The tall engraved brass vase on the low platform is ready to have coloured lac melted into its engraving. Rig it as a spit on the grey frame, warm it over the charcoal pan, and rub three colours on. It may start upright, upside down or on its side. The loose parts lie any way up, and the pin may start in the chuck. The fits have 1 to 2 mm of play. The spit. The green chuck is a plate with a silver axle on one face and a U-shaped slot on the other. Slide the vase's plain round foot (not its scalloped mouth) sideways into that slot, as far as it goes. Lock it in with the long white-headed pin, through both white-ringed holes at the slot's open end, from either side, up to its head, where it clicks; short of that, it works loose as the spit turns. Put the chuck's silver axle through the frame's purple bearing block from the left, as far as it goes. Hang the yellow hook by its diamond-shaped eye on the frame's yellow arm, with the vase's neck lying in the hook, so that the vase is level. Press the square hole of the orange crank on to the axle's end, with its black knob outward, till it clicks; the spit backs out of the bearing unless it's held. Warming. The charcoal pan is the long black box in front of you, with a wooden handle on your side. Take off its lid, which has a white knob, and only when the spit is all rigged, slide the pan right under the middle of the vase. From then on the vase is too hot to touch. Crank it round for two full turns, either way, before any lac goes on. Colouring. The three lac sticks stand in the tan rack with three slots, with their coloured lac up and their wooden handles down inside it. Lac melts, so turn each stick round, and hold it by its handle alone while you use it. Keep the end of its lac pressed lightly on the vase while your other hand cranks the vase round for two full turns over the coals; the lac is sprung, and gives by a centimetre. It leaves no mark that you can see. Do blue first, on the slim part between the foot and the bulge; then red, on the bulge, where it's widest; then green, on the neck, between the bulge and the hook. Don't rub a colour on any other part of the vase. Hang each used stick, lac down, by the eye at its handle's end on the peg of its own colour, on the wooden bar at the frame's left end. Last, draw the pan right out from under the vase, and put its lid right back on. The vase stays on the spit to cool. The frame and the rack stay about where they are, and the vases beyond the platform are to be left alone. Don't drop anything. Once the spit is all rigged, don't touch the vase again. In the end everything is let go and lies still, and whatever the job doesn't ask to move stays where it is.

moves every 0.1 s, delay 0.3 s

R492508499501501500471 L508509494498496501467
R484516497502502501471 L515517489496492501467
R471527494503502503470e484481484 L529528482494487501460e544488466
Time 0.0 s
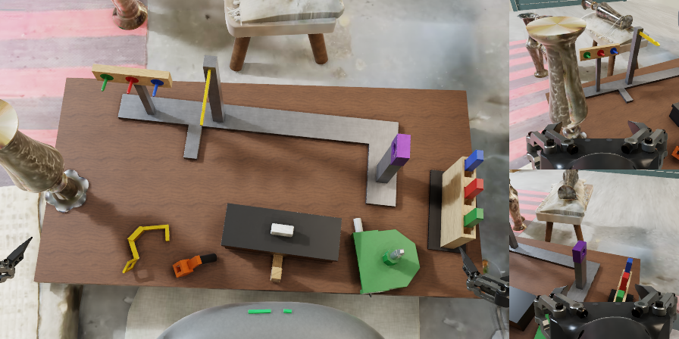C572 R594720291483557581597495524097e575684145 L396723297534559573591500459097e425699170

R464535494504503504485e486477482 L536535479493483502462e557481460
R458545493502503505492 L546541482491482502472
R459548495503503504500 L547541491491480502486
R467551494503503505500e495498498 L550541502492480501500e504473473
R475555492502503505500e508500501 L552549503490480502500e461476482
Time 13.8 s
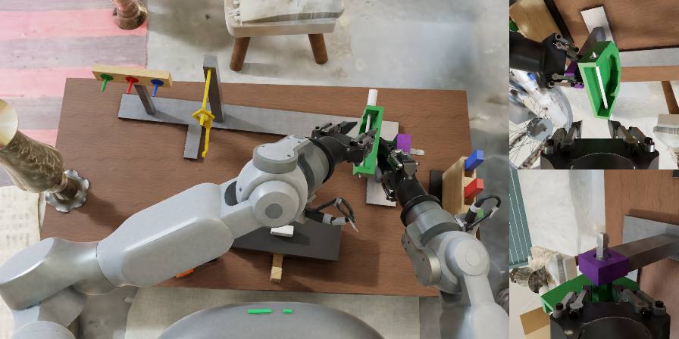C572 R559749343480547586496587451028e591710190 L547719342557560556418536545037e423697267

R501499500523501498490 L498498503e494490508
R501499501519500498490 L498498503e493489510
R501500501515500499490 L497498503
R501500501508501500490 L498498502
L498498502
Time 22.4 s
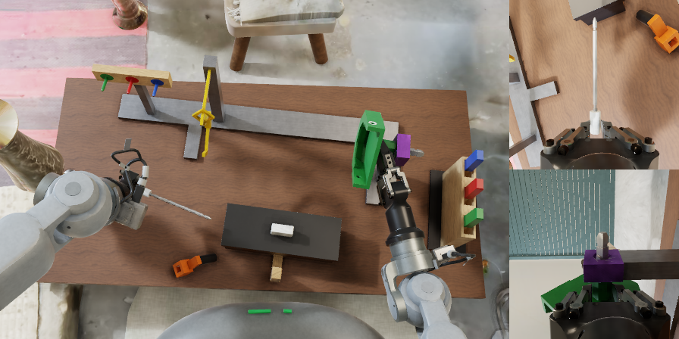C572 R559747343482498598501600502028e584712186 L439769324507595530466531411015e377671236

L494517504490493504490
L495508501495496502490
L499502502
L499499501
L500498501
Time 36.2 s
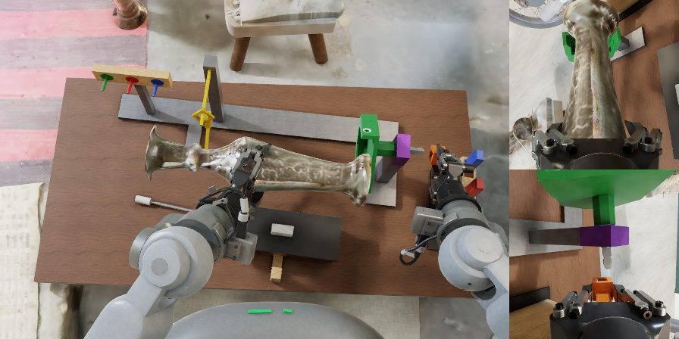C572 R588750340510562578505421562028e629685207 L504730326541563566489576435088e423713207

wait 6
L502505503
L503510506500501500490
L503514508
L503514511
L504513512
L505514512499500499490
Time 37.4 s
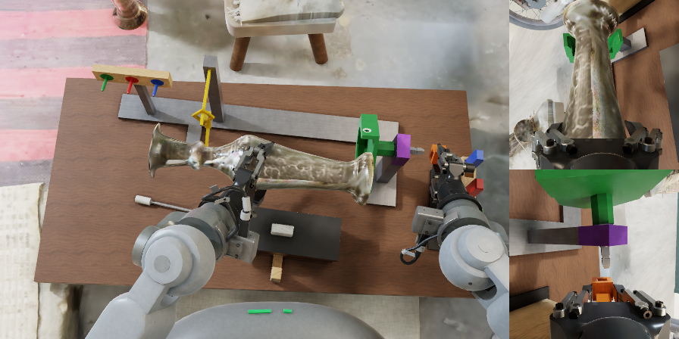C572 R589749340510562578505421561028e629685207 L505732328542562567489576436088e423713208

L505514511e499500511
L505514512e497500512
L504514512500499500490
L505514512
L505514511
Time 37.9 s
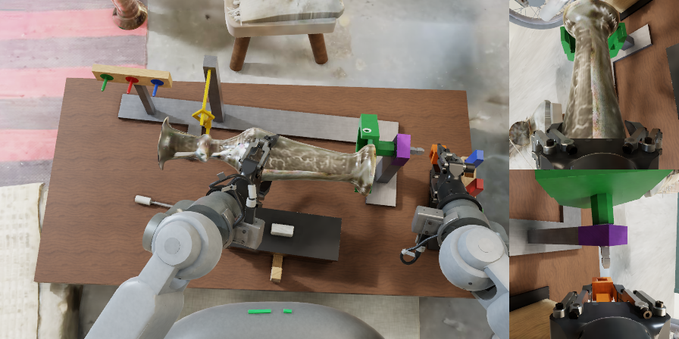C572 R589749340510562578505421561028e629685207 L508737334543561566490576436088e425714212

L505513511499500499490e499500513
L505513511e497499513
L503515512
L503516511
L503515511499500499490
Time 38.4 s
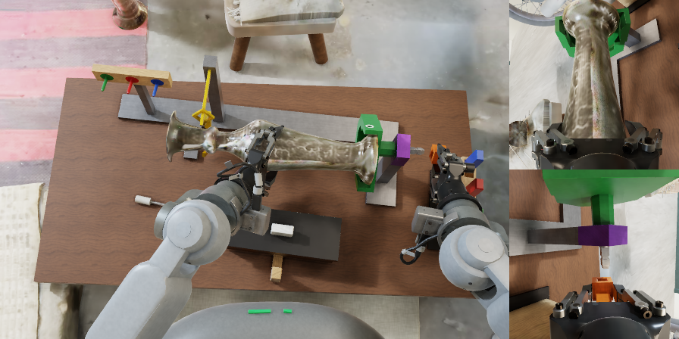C572 R589749340510562578505421561028e629685207 L510742340543561567492577436088e427715217

L503514510
L503515510e497498513
L504514508e495498512
L503514504498500499490
L501513499
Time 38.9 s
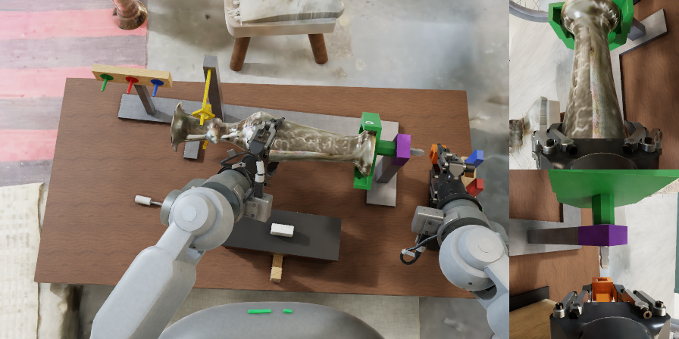C572 R589749340510562578505421561028e629685207 L511748347543560567493577436088e428715222

L500510497
L499508497
L499508497
L499508497
L499508497
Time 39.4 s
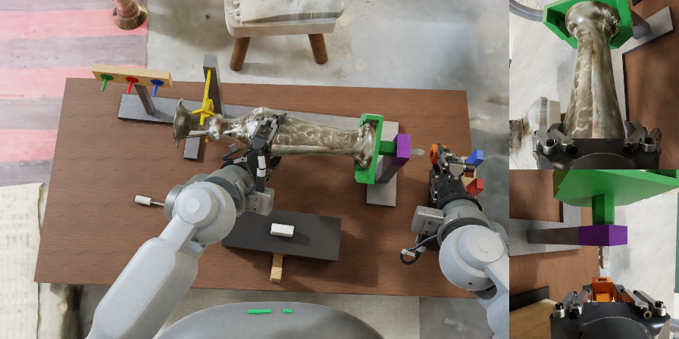C572 R589749340510562578505421561028e629685207 L512750349543559568494577436087e428715224

L499507497
L499507497
R499501499493500501490 L499507497
R498501498486501501490 L499507497
R498496501485501500490e494509520 L500507497
R496497502485501502490 L500507497
R497497502485501502490 L499507497
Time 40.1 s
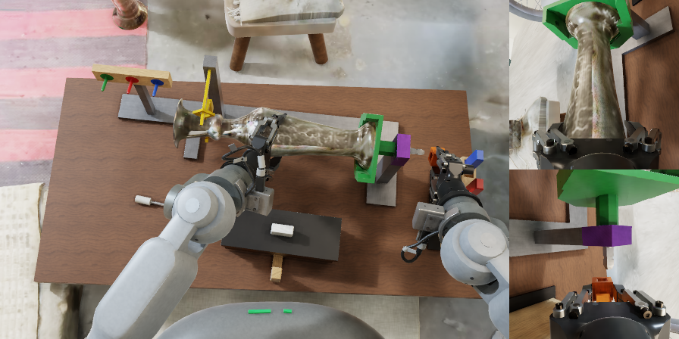C572 R589751339510568572506427568028e629685210 L512750349544559568494577436087e428715225

R498500500484501501490e490509529 L499506497
R499501499486501500490e486513525 L499506497
R496501502488501502490 L499506497
R497501502494500501490 L500506497
R499502501 L499506497
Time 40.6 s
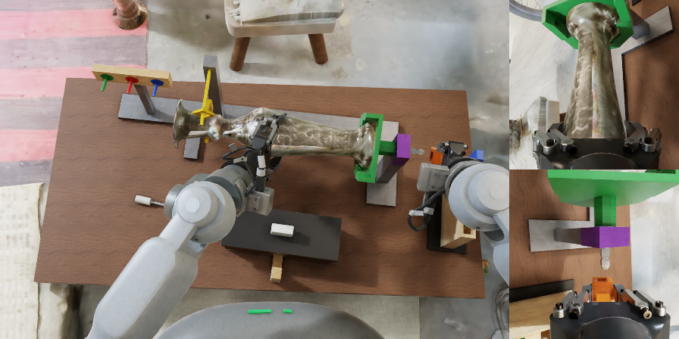C572 R588750338510587549508450586028e627687223 L512750349544560567495577436087e428715225

R498504498 L499506497
R499503499 L499506497
R499503499 L499506497
R499502499 L499506497
R499502499 L500506497
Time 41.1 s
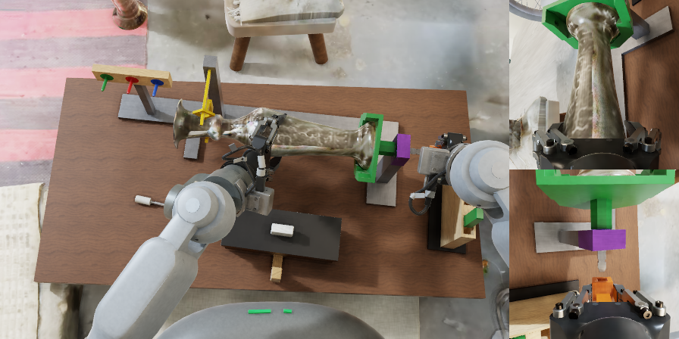C572 R587749339509590542509457590028e625688228 L512750349544560567495577436087e428715225

R499502499 L500506497
R499502499 L499506497
R499502499 L499506497
R499502499 L500506497
R499502500 L500506497
L499506497
L499506497
L500506497
L500506497
R497500500499500500490 L499506497
R495499501498500501490 L499506497
R495499501 L500506497
R496500500e492508502 L500506497
R494501499e490510501 L499506497
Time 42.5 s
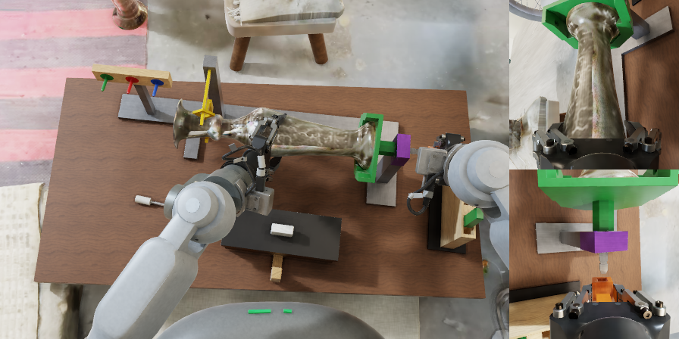C572 R587750339509591541509458590028e624689229 L512750349544560567495577436087e428715225

R492500501 L499506497
R493499502 L500506497
R494499501 L500506497
R493500500 L499506497
R493500500e490510502 L499506497
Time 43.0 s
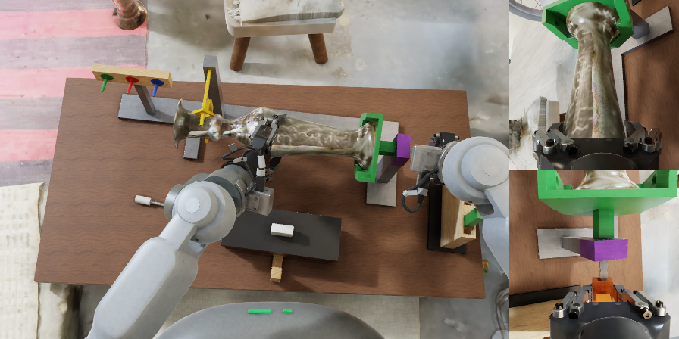C572 R584750339508591541509459591028e621692230 L512750349544560567495577436087e428715225

R491501500e488512502 L499506497
R489501500 L499506497
R490501500 L499505497
R492501500 L499505497
R492501500e490508503 L499505497
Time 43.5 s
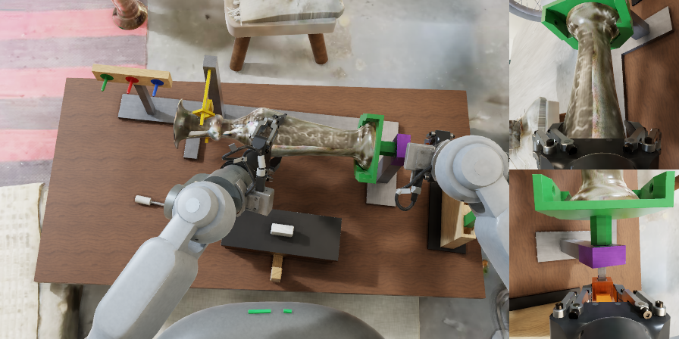C572 R582750340509591541509458590028e618694231 L513750349544560567495576436087e428715225

R491501500e488510503 L499505497
R489501500 L499505497
R489501500 L499505497
R500500500500500500490 L499505497
L499505497
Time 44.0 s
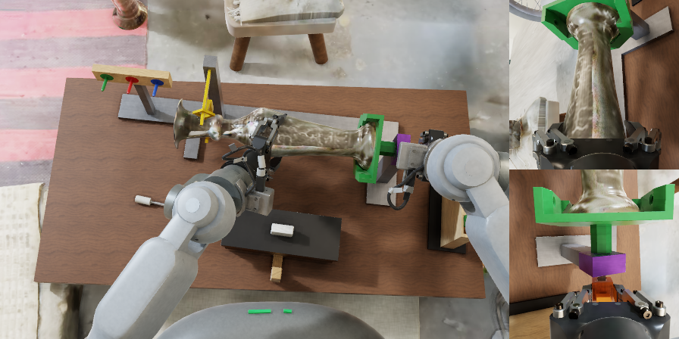C572 R580750340510591541509458590028e615697231 L513750349544560567495576436087e428715225

L499505497
L499505497
L499505497
R497500500 L499505497
R494500500 L499505497
R494500499 L499505497
R492500500e489509500 L499505497
R489500500e486511500 L499505497
R488500500 L499505497
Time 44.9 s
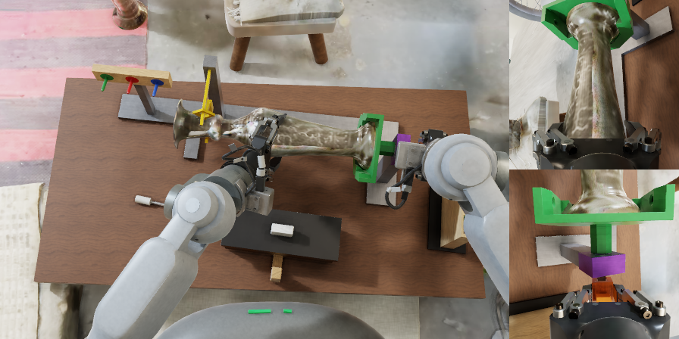C572 R580750340511591541510458590028e615697232 L513750349544560567495576436087e428715225

R486500501 L500505497
R500500500500500500490 L500505497
L500505497
L500505497
L500505497
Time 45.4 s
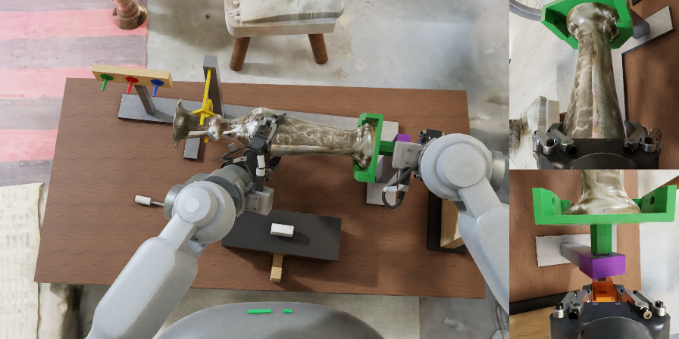C572 R579750340512591540510458590028e612700232 L512750349543560567495576436087e428715225

L500505497
R498499499 L500505497
R498499499 L500505497
R495499499 L500505497
R493499499e489508499 L500505497
R491499500e486511499 L500505497
R489499500 L500505497
R487499500 L500505497
R490499500 L500505497
R490499500e490507500 L500505497
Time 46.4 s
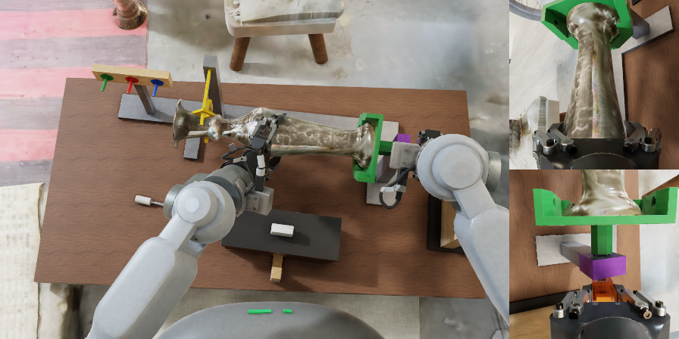C572 R579750340513590541509458590028e609702231 L512750349543560567495576436087e428715225

R490499500e490507500 L501505497
R490499500 L501505496
R491499500 L501505496
R492499500 L502505496
R492499500 L502505496
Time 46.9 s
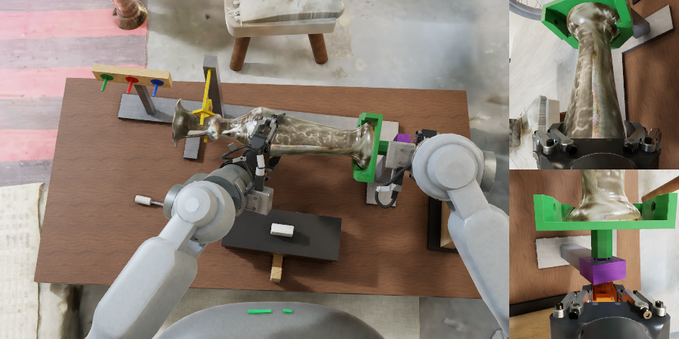C572 R578750340514590540510458590028e607703231 L512750349543560568495577436087e428715225

R492499500 L502505496
R492499500 L502505496
R491499500 L503505496
R491499500 L505506495
R491499500 L507506495
R491499500 L509505495
R491499500 L508506494e496498505
R491499500 L508506494e495498504
R491499500 L506506494
R491499500 L506506493
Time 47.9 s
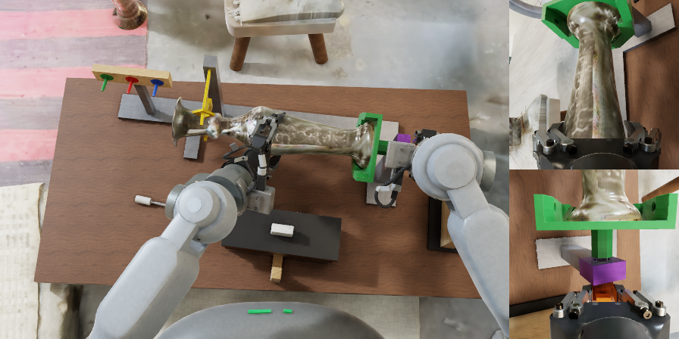C572 R578750340514590540510458590028e606704231 L512750350542560568495577436086e428715225

R491499500 L506506493
R491499500 L506506493
R491499500 L506506493
R491499500 L506506493
R491499500500498503490 L506506493
R491499500501498505490 L506506493
R491499499501498506490 L506506493
R493498499501498506490 L505505494
R494498499500498504490e495505495 L505505494
